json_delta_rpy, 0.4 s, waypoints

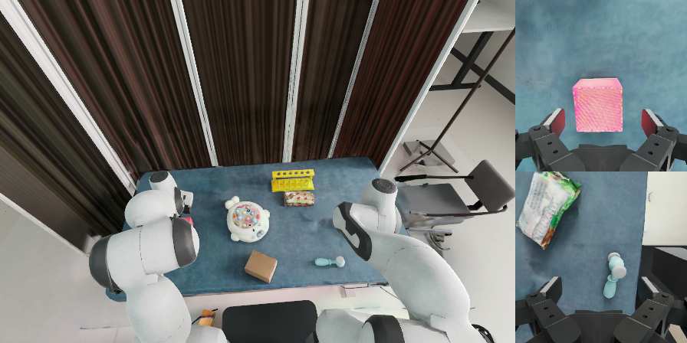R 345 -360 219, 0 0 -100, -100 -2 0, 85. L 523 371 114, 0 0 -100, -100 4 0, 85. Camera -84 22 1152, 64 -1 -76, -6 -100 -3

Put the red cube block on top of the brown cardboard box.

{"right": {"position": {"x": 0.0, "y": -0.1, "z": 0.0}}, "left": {"position": {"x": 8.1, "y": 10.4, "z": -1.0}, "rotation": {"roll": 0.1, "pitch": 0.3, "yaw": 0.7}}}
